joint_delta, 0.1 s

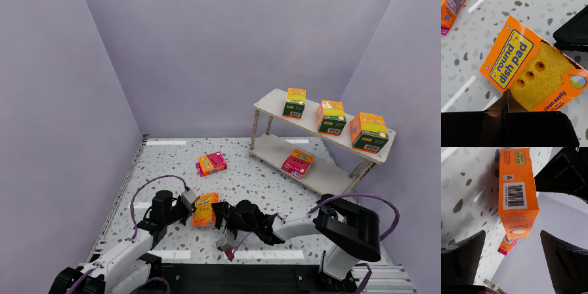R joints 62 98 34 35 -7 -102, 225 72 72, 31 82 -48, 4 49 87, 86. L joints -16 54 13 7 25 21, 237 176 57, 61 -61 -51, -74 -68 -6, 0. Camera -120 45 809, 70 2 -72, 1 -100 -2

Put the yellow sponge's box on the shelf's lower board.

R507558550527493496499 L488500495481518488500
